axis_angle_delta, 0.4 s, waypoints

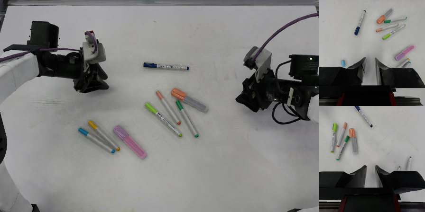R 367 -227 72, 48 62 -63, 76 -64 -5, 26. L 404 165 79, 16 -83 -54, -97 -22 5, 32. Camera 4 1 802, 41 1 -91, 1 -100 -1

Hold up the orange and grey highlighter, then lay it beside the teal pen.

right position: -0.6 6.5 0.5; rotation: -0.04 -0.34 0.94 6.9; gripper: 2.6
left position: -5.2 -3.4 2.6; rotation: -0.24 -0.18 -0.95 10.4; gripper: 3.2
